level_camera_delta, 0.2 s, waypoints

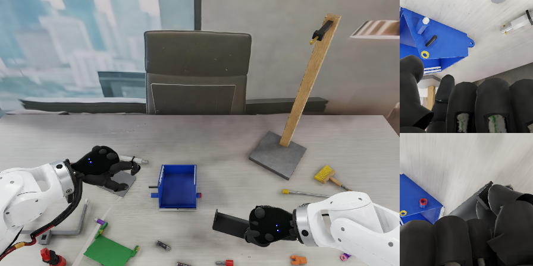R 154 631 248, 6 99 15, 95 0 -33, 1, tips -8 -143 184, -2 -147 182, -19 -117 104, -8 -115 99, 5 -116 88. L -192 570 365, 57 82 -8, 32 -13 94, 27, tips -19 138 200, -14 167 193, -13 122 113, 1 121 103, 13 122 90. Camera 695, 0 73 69, 100 0 0

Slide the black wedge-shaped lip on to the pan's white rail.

R489502525502491502499t500500500i500500500 L504497505505507504499t499499500i500500500
